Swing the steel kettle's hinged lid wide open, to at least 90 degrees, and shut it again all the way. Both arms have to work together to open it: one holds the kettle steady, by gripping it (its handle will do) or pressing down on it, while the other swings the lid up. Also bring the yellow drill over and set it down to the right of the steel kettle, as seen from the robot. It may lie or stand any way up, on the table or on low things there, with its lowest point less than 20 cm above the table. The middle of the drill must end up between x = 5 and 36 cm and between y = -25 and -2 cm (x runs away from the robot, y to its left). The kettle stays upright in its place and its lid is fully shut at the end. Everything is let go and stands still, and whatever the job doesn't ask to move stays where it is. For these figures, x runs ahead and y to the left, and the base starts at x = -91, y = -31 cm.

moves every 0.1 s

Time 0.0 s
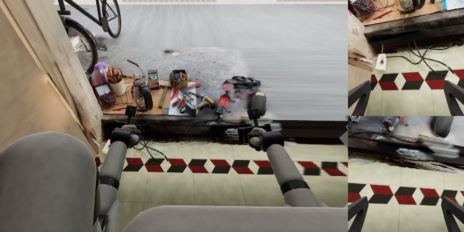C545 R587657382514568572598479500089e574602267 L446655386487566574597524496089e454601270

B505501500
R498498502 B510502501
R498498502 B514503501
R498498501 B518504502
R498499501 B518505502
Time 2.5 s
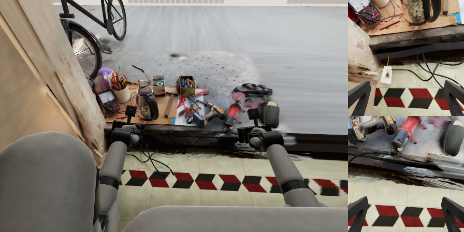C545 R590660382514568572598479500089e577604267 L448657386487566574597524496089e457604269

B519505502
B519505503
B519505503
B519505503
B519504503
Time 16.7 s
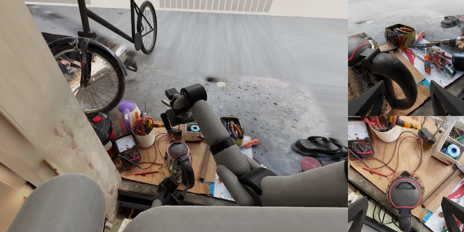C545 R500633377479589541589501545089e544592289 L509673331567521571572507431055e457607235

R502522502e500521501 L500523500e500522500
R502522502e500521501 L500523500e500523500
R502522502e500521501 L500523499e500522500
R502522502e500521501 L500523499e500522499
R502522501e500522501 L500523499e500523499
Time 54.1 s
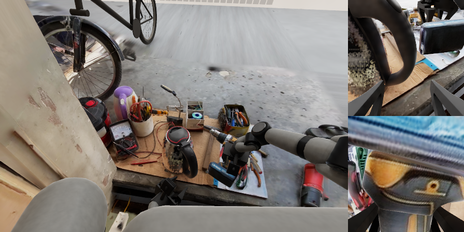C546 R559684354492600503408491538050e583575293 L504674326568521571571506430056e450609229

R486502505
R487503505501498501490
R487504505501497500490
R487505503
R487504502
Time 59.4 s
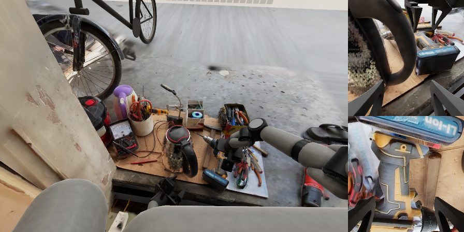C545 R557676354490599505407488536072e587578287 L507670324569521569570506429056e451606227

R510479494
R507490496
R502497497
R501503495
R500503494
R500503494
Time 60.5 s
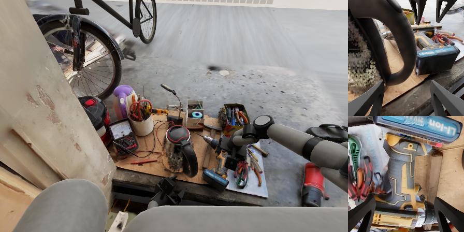C545 R559673353491599504407490537072e592575285 L507670324569521569570506429056e451606227

hold
hold
R504500500499505501462
R508500500498511502462
R516501500496519502476
R522502499495525503500
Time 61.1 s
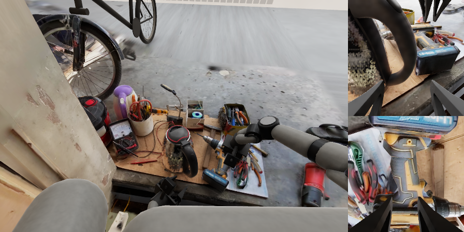C545 R562672353489599503417489554031e594575283 L507670324569521569570506429056e451606227

R526502498494529504500
R528503498493532504500
R528504497493533504500
R527504497493533505500
R527504497493533505500
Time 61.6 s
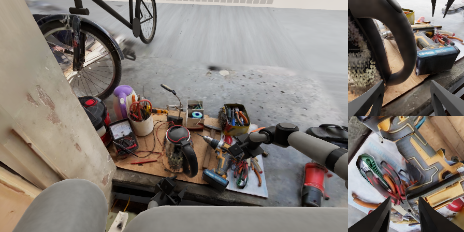C545 R575672352481598501461492592033e600576277 L507670324569521569570506429056e451606227

R528505498493533504500
R526505498493533504500
R526506497493533504500
R526507497494533505500
R526507498494533505500
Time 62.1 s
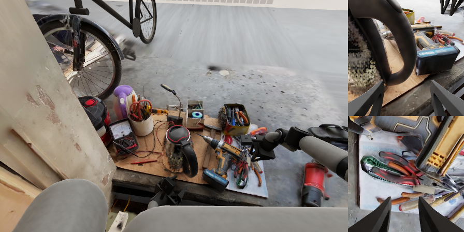C545 R589673351474596502521503598033e602578273 L507670324569521569570506429056e451606227

R525509498494533504500
R525509500494533504500
R525513499494534505500
R520515499494534505500
R517519498493534505500
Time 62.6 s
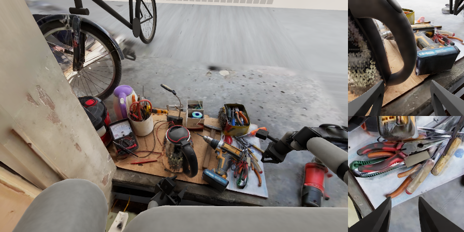C545 R602677351470595509571516568033e600581273 L507670324569521569570506429056e451606227

R516521499494533505500
R511520500495529505500
R505517502496525504500
R499513504497518503500
R497510504498512502500
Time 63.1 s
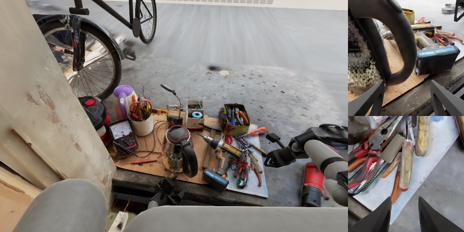C545 R608685349469594514592526530033e591584280 L507670324569521569570506429056e451606227

R497506504500506501500
R497502504
R498502503
R499502501
R499502500
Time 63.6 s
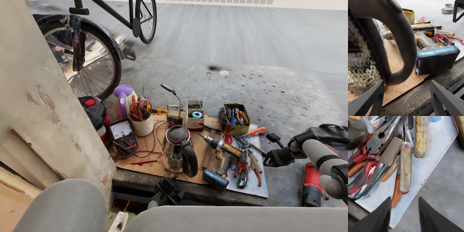C545 R607685350469594516593527526033e589583283 L507670324569521569570506429056e451606227

R500502500
R499503499
R500503499
R501502499
R500502499
hold
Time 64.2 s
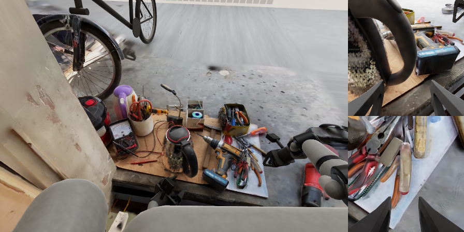C545 R608685350469594516593526526033e589584283 L507670324569521569570506429056e451607227

hold
R497511502
R494521503
R477529504498498503500
R474533511500498503500 L500504499
R485530508 L500509497
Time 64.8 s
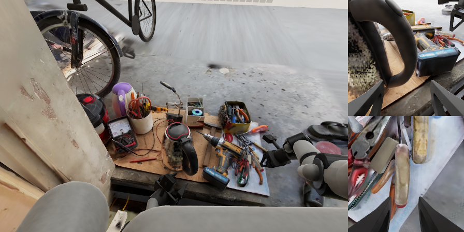C545 R604691352470594515593525527033e581586289 L507666324568521570571506430056e449606224

R488526505 L500505498
R492517504
R496510503 L500496501
R497504503500500501495 L499494500
R497503503501500501495 L500493501
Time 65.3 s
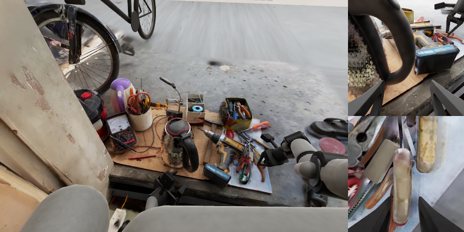C546 R604687353468594514592527527031e582583289 L509658323568521570571506430056e448602221

R497503502501500500492 L499497501
R498500503501500499492 L500498500
R498501502501500499492
R498499501501500499492
R498500500501500499492
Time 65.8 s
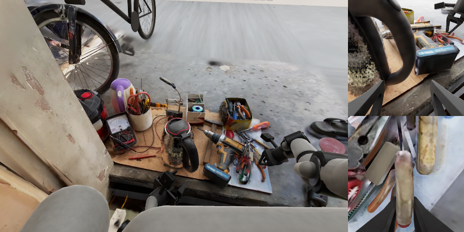C546 R604687353469594515592527527019e582583289 L508658323568522570571506430056e448602221

R498500499500499500492e501503499 Le499502499
R497500498500499500495 Le499503499
R498500498500500500495
R500502496499501501506e499498506
R502502495e498492512
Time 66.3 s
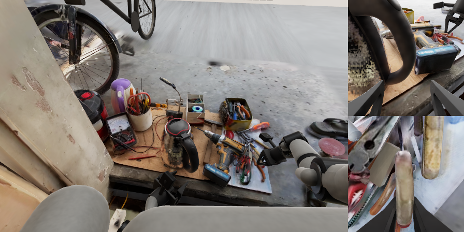C546 R602687354468593516592527527019e581584288 L508657324568522570571506429056e447601222

R501500498e496498508
R499501499e495504503
Re496502505
Re497501505
R498499502
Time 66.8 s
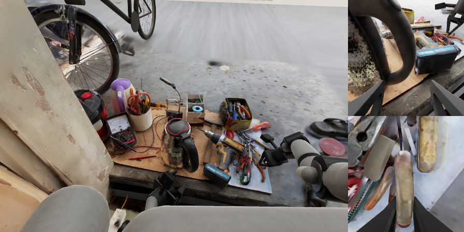C546 R603687353469594515593526527019e582583288 L508657324568522570571506430056e447601222

R498499503
R498499502
R498499502
R498499501
hold
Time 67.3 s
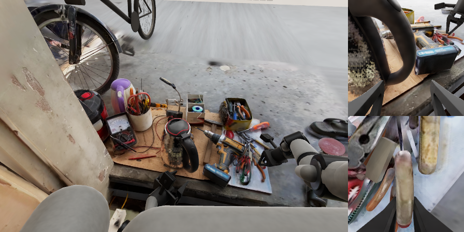C546 R602687353469594515593527527019e581583289 L508657324568521570571506430056e447601222

hold
R502501499e498502503
R502501498e497501505
R501501499e497501504
Re497502503
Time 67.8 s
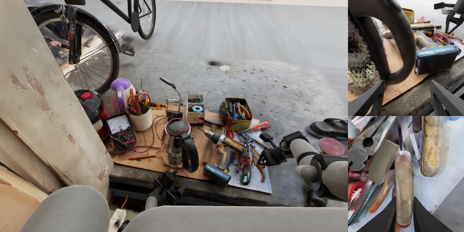C546 R602686354468594515593527527019e581583289 L508657324568521570571506430056e447601222

hold
hold
hold
hold
hold
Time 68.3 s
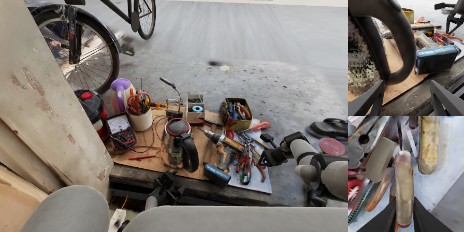C546 R603687353469594515593526527019e581583289 L508657324568521570571506430056e447601222

hold
hold
hold
R500496500497500499500
R500493500494500498500
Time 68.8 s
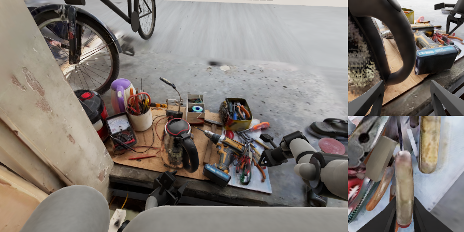C546 R603686353470594513593526526019e580582290 L508657324568521570571506430056e446601222

R499488502489501497500
R498485504487501495500
R494485507486506495500 L499505498
R489487507486511496500 L499507497
R483494508490517498500
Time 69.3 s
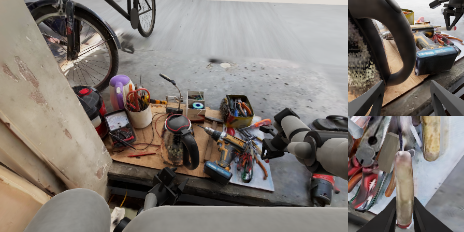C545 R602671353476597492596525509019e580573298 L510649324568521571571506430056e447598220

R477498511494522500500
R479502510498521500500
R483504510500519499500 L502498499
R488506506502512500500 L501495500
R492508503502506500500e494516494 L501492501
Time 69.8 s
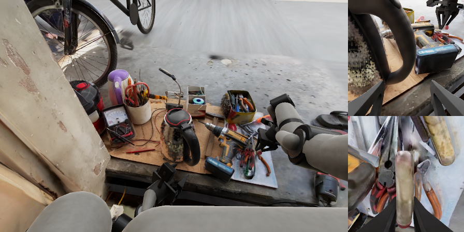C545 R590665359474597498595525479019e569575301 L506645325568521570571506430056e439598219

R496510498502502500500e497511493 L500496500
R498506498 L501495500
R499503498 L501495500
Re498504497 L501497500
Re498505497
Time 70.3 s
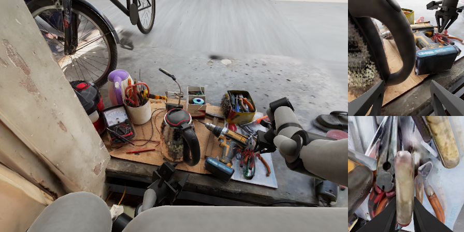C545 R589667358474597499595525479019e569578300 L506644325568521570571506430056e439598219

hold
hold
hold
R499502500
R499503500
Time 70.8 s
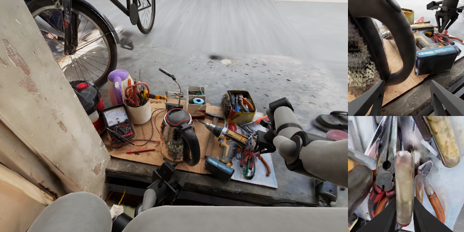C545 R589668358475597499595524478019e568578300 L506644325568521570571506430056e439598219

R499502501e498502500
R500503501e498501500
R499503500501500501514
R499502501
R501503499500500500496e499498501
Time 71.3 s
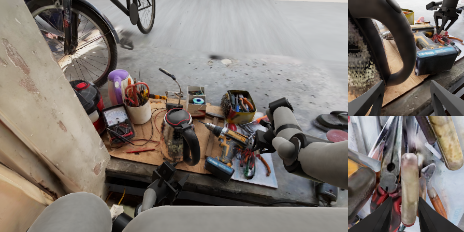C545 R589668358474596500594526478029e568579299 L506643325568521571571506430056e439598219

R503502499499500499492e499494504
R500500501500500500495
R498500503
hold
hold
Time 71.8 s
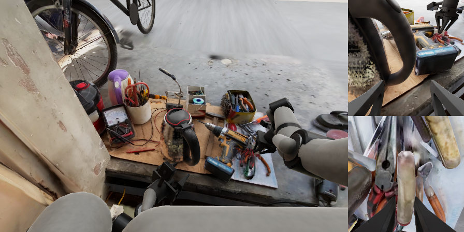C545 R589668358474597499594525478022e568578300 L506644325568521570571506430056e439598219

hold
R500501500500500500505
R501501500500500500505
hold
hold
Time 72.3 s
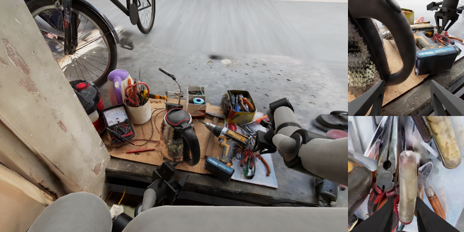C545 R589668358474597499594525478027e568577300 L506644325568521570571506430056e439598219

hold
hold
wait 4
Re498506497
R501502499e498505498
R501503499500500500505
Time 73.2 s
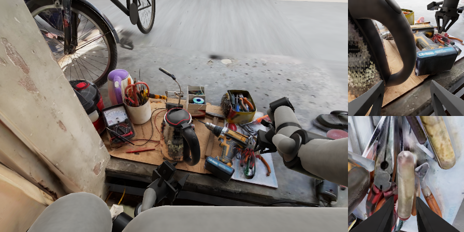C545 R592667358475597500594525478028e569577300 L507643326568521570571506430056e439597219

R498504498500500500505 L500502499
R499502499500500500505
R500503498e500497502
Re500494503
R501500501
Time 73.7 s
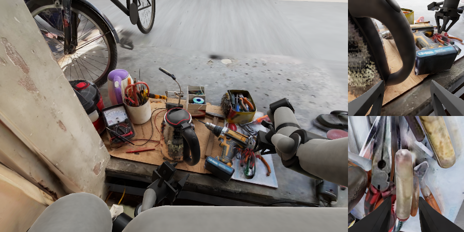C545 R592667358474597500594525478033e568578300 L507643325568521570571506430056e439597219

R500499501
R501499500
R503497499
R503496498
R504492498e497507496
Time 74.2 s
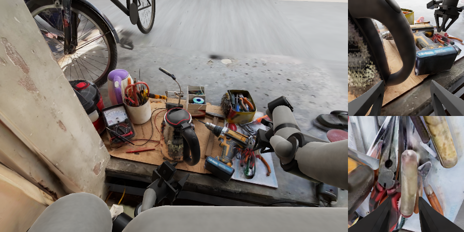C545 R592665358474597500594525479033e568579299 L507643325568521570571506430056e439597219

R506488497
R506481498
R507477498
R515475496
R518474496500502497500
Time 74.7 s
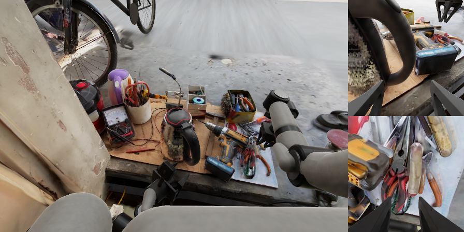C545 R592654359473596500594526479033e570583296 L507643325568521570571506430056e440597219

R511479497
R506481497
R506485499 L504492501
R506491499 L503497501
R505496499 L501504499
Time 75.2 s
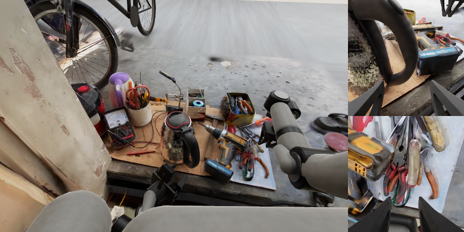C545 R592655355473596500594526478033e569585292 L505648323568521570571506430056e439600218

R505497499 L501505498
R506498499 L501503499
R506498499
R505498500
R503498500
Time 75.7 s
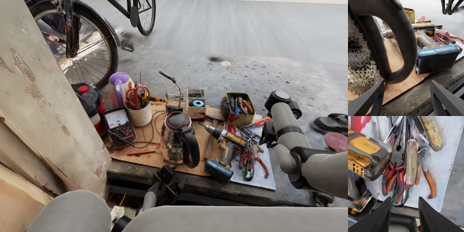C546 R593655355474597500594525479033e571585292 L506650322567522571572506431056e443600216

hold
hold
hold
hold
hold
